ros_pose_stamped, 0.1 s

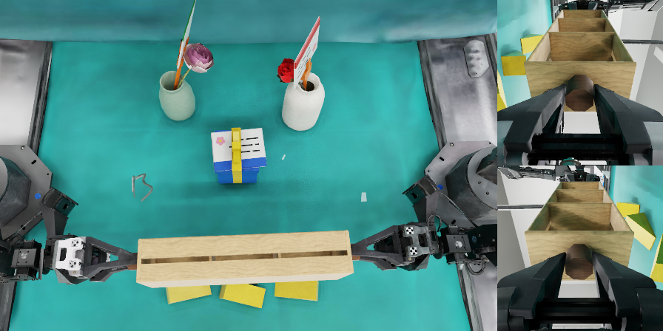R -131 -182 143, -3 100 -1, -2 -1 -100, 26. L -140 174 142, 3 -100 -1, 2 -1 100, 26. Camera -222 0 827, 33 -2 -94, -1 -100 2
right_pose: {position: {x: -0.1312, y: -0.1816, z: 0.1427}, orientation: {x: -0.709, y: -0.002, z: 0.016, w: 0.705}}
right_gripper: {position: 0.0259}
left_pose: {position: {x: -0.1402, y: 0.1735, z: 0.1422}, orientation: {x: 0.709, y: 0.015, z: 0.004, w: 0.705}}
left_gripper: {position: 0.0259}

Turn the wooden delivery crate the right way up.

right_pose: {position: {x: -0.1135, y: -0.1816, z: 0.1464}, orientation: {x: -0.700, y: -0.107, z: -0.089, w: 0.700}}
right_gripper: {position: 0.0127}
left_pose: {position: {x: -0.1202, y: 0.1756, z: 0.1445}, orientation: {x: 0.701, y: -0.097, z: 0.108, w: 0.698}}
left_gripper: {position: 0.0125}
